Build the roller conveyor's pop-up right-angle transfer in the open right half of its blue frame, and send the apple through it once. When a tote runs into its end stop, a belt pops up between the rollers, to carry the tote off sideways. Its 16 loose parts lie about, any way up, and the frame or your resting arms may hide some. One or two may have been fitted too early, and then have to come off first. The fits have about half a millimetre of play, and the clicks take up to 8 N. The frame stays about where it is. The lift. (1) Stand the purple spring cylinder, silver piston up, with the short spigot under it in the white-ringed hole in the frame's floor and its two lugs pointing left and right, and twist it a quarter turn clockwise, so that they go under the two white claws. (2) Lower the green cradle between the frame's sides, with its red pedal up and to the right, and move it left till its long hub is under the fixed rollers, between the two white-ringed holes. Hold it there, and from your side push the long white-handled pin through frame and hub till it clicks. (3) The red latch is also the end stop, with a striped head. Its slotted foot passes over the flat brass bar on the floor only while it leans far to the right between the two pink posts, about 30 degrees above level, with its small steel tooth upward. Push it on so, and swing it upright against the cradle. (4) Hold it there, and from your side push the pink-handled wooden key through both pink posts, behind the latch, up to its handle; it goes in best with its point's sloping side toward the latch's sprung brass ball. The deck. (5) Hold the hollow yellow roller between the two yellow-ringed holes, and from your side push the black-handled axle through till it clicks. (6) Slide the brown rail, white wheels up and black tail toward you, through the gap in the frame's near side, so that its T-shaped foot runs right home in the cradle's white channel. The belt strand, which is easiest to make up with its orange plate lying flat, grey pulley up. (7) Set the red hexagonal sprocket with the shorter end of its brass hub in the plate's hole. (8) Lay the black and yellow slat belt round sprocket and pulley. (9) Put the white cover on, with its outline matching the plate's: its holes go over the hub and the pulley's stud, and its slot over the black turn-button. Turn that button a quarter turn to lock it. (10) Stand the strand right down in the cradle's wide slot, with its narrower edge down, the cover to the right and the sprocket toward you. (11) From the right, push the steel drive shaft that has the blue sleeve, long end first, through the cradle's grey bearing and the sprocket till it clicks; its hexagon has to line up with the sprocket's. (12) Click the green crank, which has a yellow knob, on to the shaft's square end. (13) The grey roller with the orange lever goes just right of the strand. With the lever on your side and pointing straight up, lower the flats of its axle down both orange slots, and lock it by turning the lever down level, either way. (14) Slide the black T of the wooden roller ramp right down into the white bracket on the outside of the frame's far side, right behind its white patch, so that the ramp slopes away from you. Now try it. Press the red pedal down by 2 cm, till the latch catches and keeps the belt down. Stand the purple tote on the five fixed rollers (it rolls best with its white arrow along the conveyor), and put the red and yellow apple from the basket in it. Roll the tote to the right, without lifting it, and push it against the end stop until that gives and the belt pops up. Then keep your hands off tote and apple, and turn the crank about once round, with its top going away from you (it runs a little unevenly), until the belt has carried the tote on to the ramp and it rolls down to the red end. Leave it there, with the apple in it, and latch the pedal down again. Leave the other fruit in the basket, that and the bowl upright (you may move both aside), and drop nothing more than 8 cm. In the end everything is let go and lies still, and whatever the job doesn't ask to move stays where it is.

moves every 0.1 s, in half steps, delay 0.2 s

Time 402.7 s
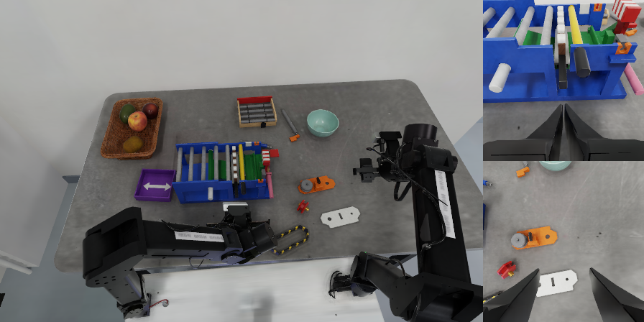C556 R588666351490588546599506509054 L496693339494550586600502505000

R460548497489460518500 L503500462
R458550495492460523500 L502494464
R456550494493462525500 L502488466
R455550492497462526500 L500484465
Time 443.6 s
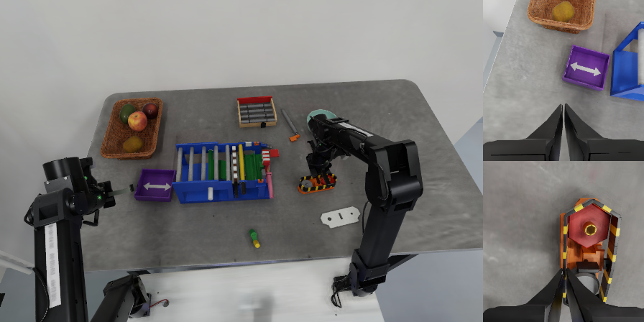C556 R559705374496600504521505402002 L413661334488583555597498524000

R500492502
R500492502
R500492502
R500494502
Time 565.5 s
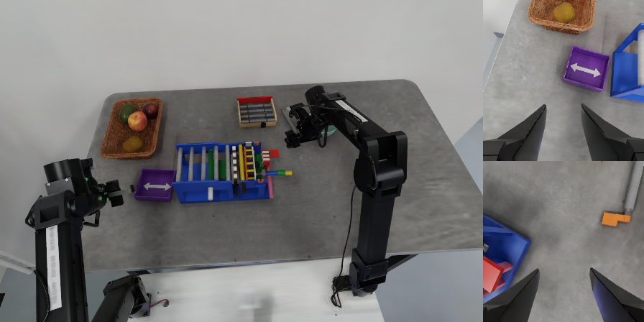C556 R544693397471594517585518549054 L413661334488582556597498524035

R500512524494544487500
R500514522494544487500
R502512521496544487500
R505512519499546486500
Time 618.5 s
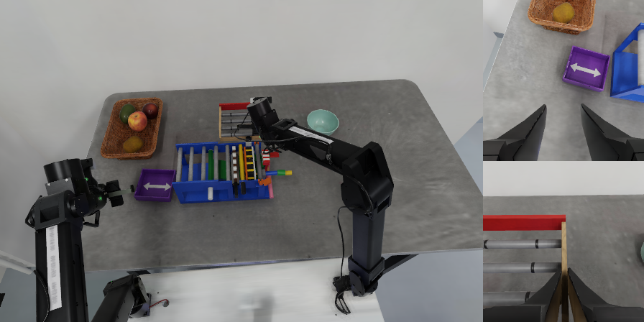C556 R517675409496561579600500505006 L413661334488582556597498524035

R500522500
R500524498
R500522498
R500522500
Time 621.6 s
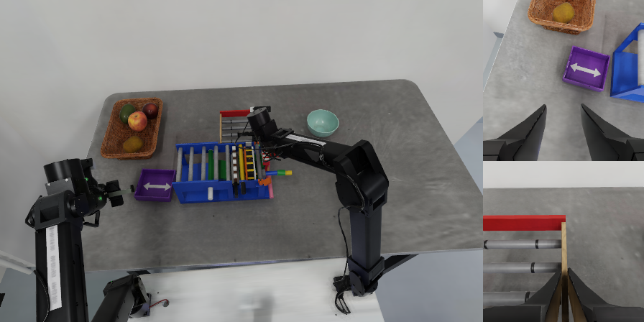C556 R516684410496561579600500505006 L413661334488582556597498524035

hold
R500502500500500500516
R500502500500500500516
R500498502502500500512
hold
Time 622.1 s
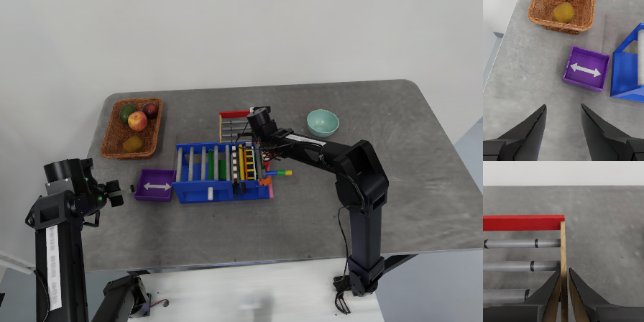C556 R516685409496562579600499506013 L413661334488582556597498524035

hold
hold
hold
hold
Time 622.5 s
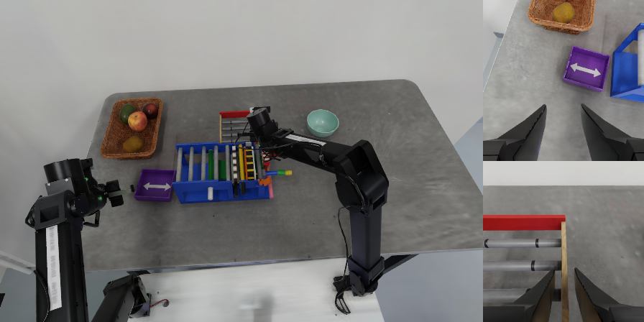C556 R516685409496562579600499506020 L413661334488582556597498524035

hold
R502476500
R502454500
R502436500
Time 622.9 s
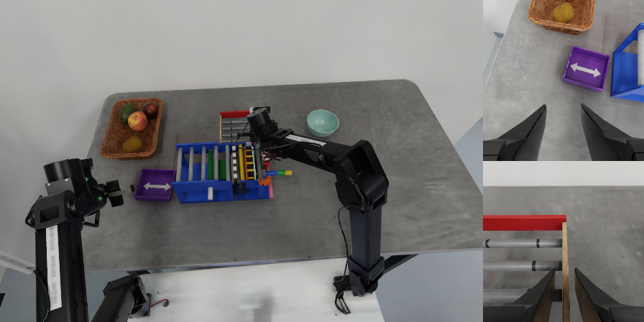C556 R516685409495561579600499506020 L413661334488582556597498524035

R502426502502502502500
R507436497488502510500
R512448492476502520500
R517456485469504525500
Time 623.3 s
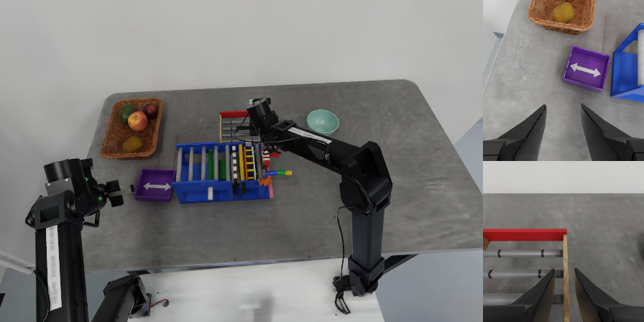C556 R515675409495563578600500507020 L413661334488582556597498524035

R520458479469506527500
R519468471467508527500
R520474467467508527500
R521488465467510527500
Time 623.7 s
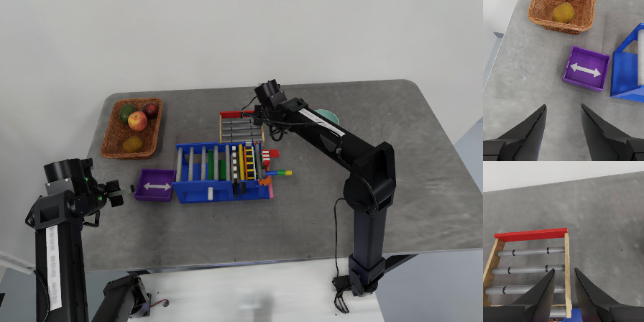C556 R517667407486575565599515504020 L413661334488582556597498524035

R519498465469512525500
R517516464469512525500
R516524466469512525500
R516538466469514525500
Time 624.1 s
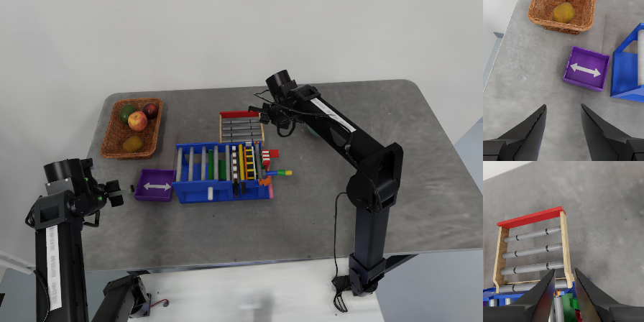C556 R520667400476584549595531494020 L413661334488582556597498524035

R515548464469516525500
R512544468472514521500
R509532475478512518500
R507524481485510516500
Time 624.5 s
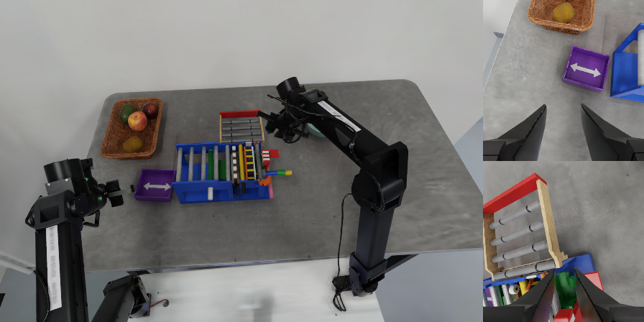C556 R523675394468588535590540480020 L413661334488582556597498524035

R506514489490508510500
R505508493492508509500
R505506493493508507500
R508508491493508507500
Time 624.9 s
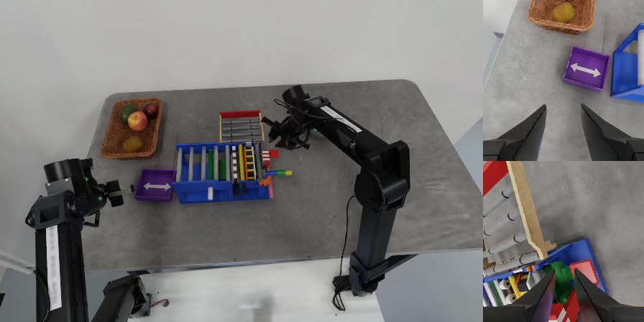C556 R524681389461589525584545470020 L413661334488582556597498524035

R507504493495506505500
R507504493495506505500
R507504495495506505500
R507504495495506505500
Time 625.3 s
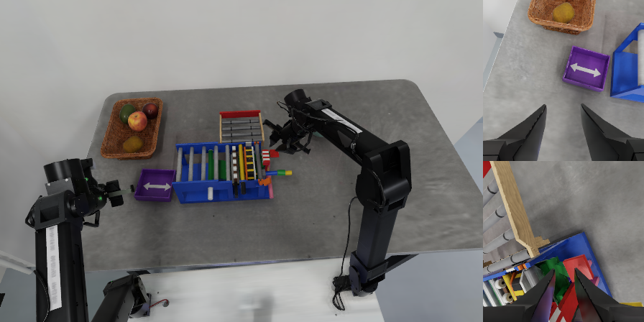C556 R524684387458589521581546465020 L413661334488582556597498524035

R505500497497504504500
R504496501
R504492503
R504492503
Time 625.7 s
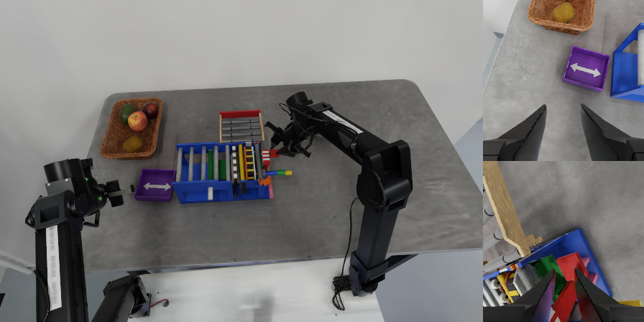C556 R525686385457588518579547462020 L413661334488582556597498524035

R506492503
R506494503
R504496503
hold
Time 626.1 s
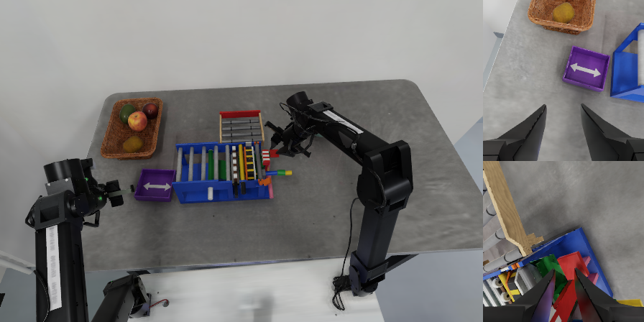C556 R525685386456588519579548462020 L413661334488582556597498524035

hold
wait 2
R500498502504502501480
R498496502508502499480
R498496502506502499492
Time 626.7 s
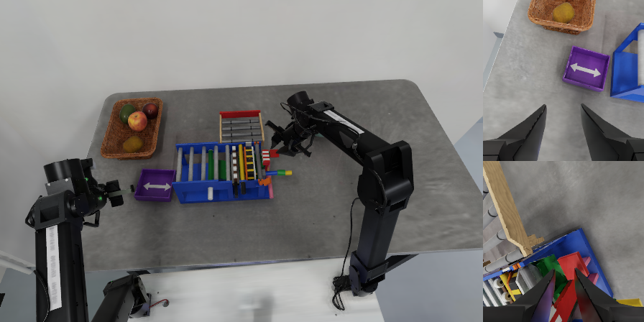C556 R525685386456588519579548461015 L413661334488582556597498524035

hold
hold
hold
R500508500
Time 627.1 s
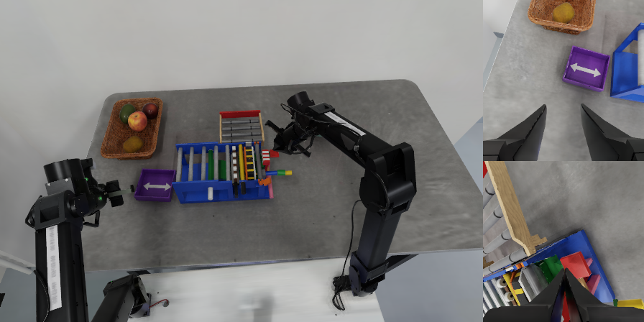C556 R525684386456587522578549462000 L413661334488582556597498524035

R500514500
R500514500
R500514502
R500516502
R500516502
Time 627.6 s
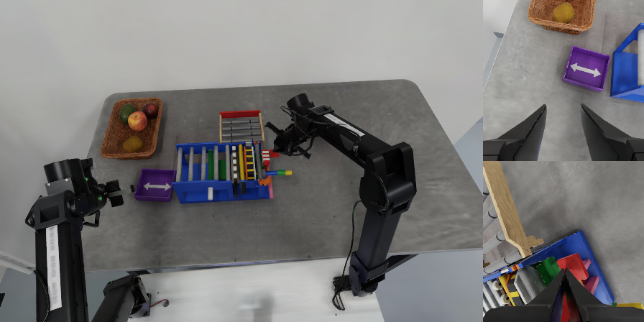C556 R525686386456587523578549462000 L413661334488582556597498524035

R500518500
R500518502
R502516500
R502522498
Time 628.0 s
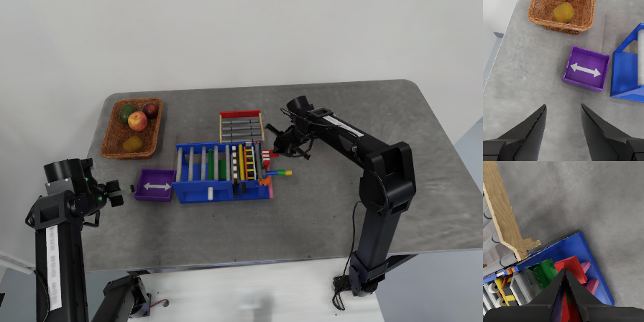C556 R525688386456587523578550462000 L413661334488582556597498524035

R503528496
R505528497
R505530495495500495500
R505534495495500495500
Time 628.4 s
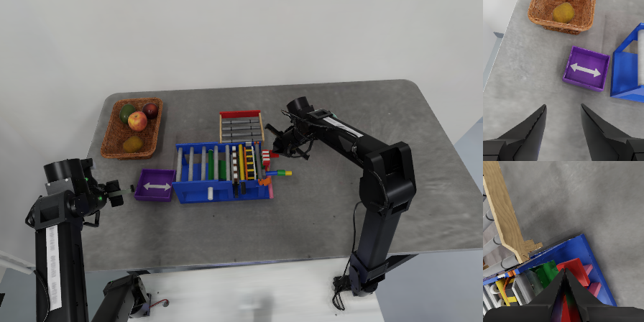C556 R524688387455586525578551463000 L413661334488582556597498524035

R505534495495500495500
R505536495495500495500
R507538495495500495500
R507536495495500495500
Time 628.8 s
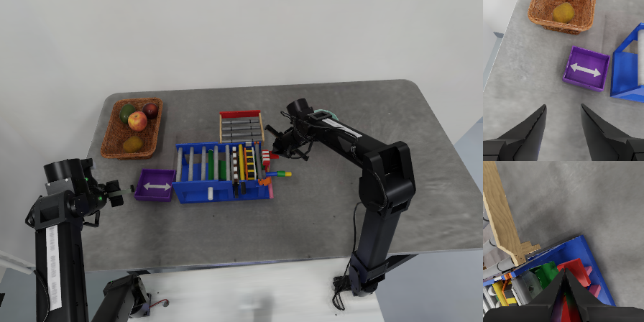C556 R524690387455586525577552463000 L413661334488582556597498524035

R507532493495500495500
R507528493495500495500
R507526493495500495500
R507526493493500495500
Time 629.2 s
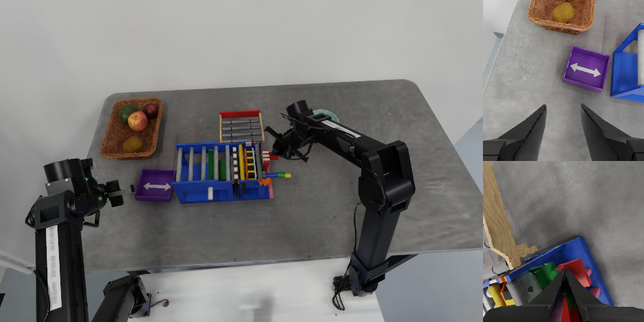C556 R524691387454585525577552464000 L413661334488582556597498524035

R507524493493500495500
R507524493493500493500
R507524493495500493500
R507524493495500493500
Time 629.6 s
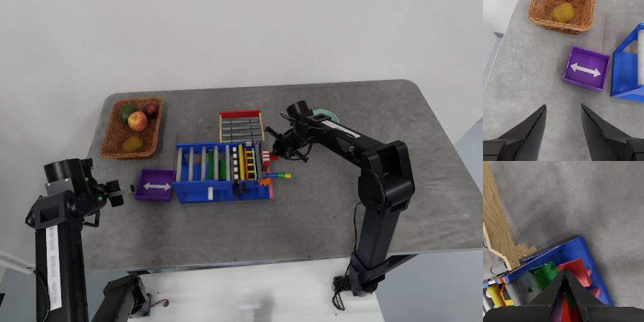C556 R524692387454585525577552463000 L413661334488582556597498524035

R507524493495500493500
R507526493495500493500
R507530493495500493500
R507530493495500493500
R507528493495500493500
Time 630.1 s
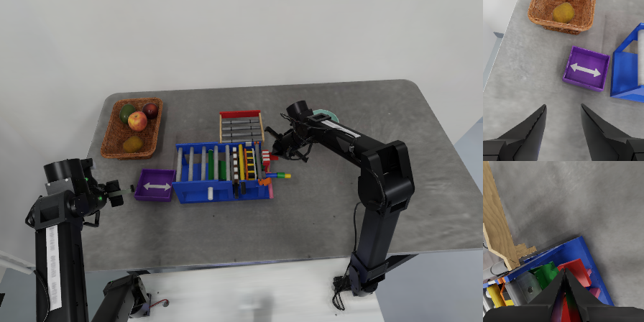C556 R524692387454585525577552463000 L413661334488582556597498524035

R507526493495500493500
R507526493495500493500
R507526493495500493500
R507526493495500493500
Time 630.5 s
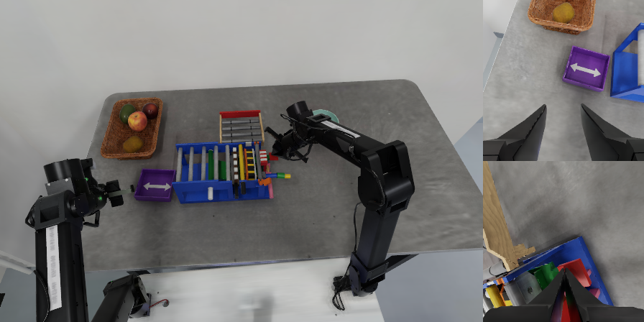C556 R524692387454585525577552464000 L413661334488582556597498524035

R507526493495500493500
R507526493495500493500
R507512493495500493500
R507496493495502493500
R508484491495500493500
R505476493495500495500
R503464496
R500458498
R500458498
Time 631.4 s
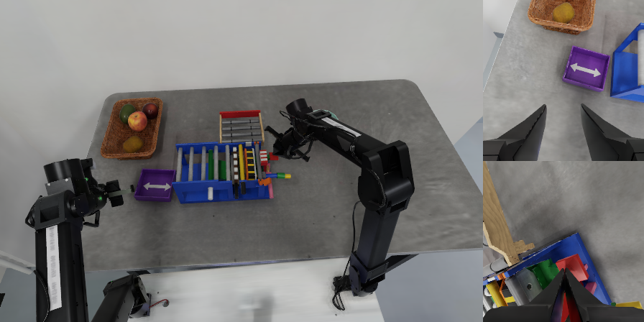C556 R525689386457587522578549462000 L413661334488582556597498524035

R498458498
R498474498
R500488498
hold
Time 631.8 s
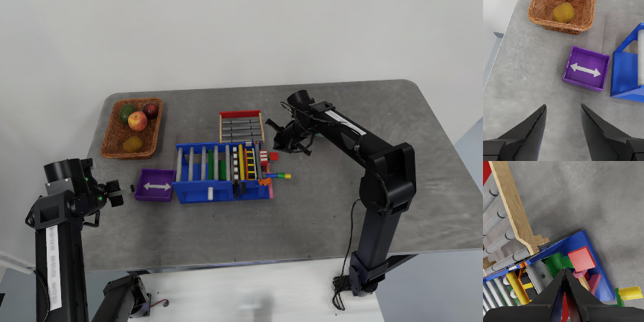C556 R525682386457587523578549462000 L413661334488582556597498524035

hold
hold
hold
hold
hold
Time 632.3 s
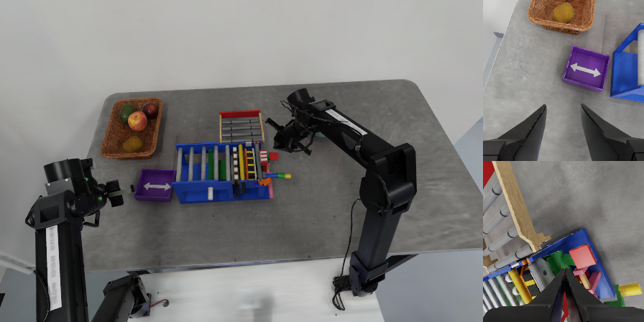C556 R525681386457587522578549462000 L413661334488582556597498524035

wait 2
L495514526492506499506
L491530551484512499506
L489532559484514499500
L492532557488514500500
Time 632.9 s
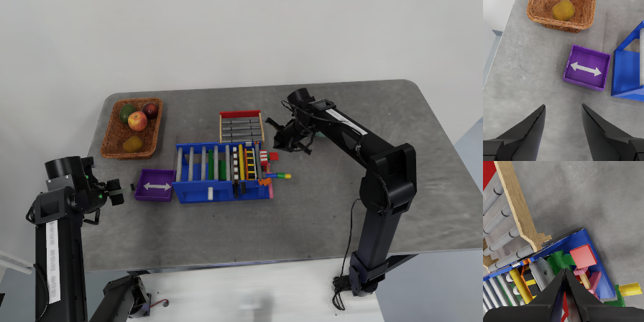C556 R525681386457587522579549462000 L413663336489584553597498523038

L493536560488514500500
L496538556488514500500
L496542554488514500500
L496544554488514500500
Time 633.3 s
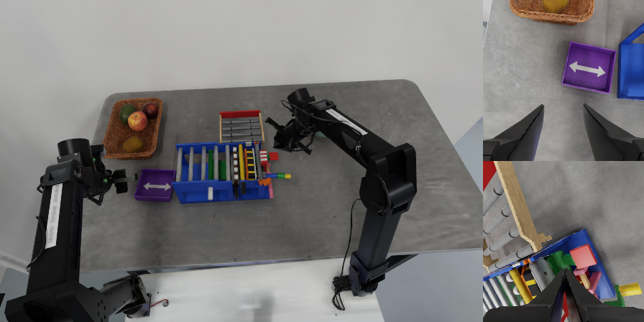C556 R525681386457587522579549462000 L411671346494590543599500515040

L497544548488512500500
L500548545488512500500
L500550543490512500500
L499550538490512500500
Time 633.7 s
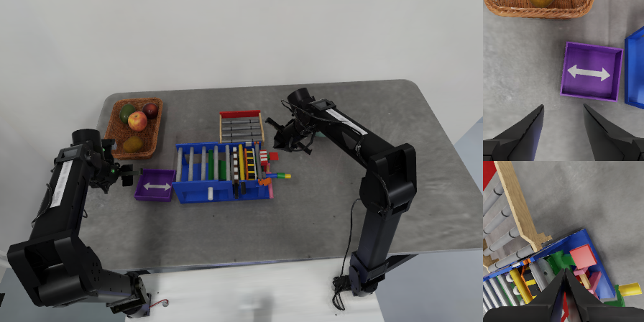C556 R525681386457587522579549462000 L411681355498594534600499507040

L499530526494508501500
L500524520496508501500
L501524518496506501500
L501528516494506501500
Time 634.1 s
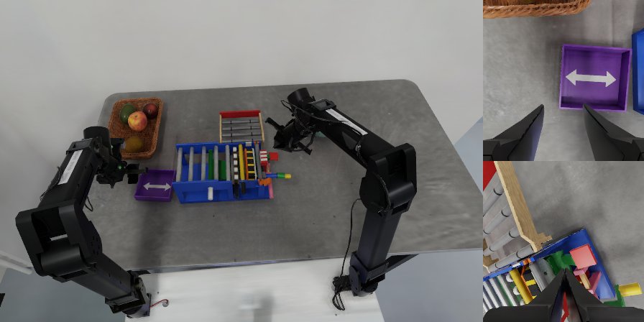C556 R525681386457587522579549462000 L411689360500596529600499501040

L501524514494506499500
L500518512
L500514510
L500514510498504502500
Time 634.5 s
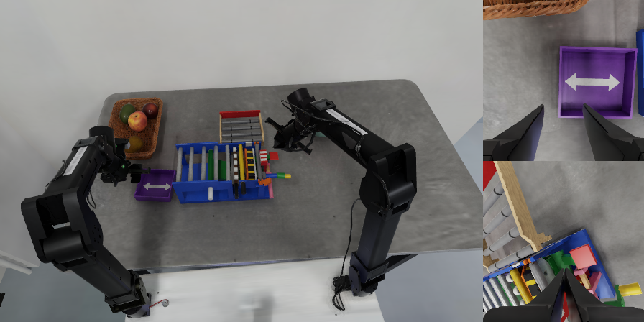C556 R525681386457587522579549462000 L411694363502597525600499498040

L502514511
L501514508496504501500
L501510508
L499506504
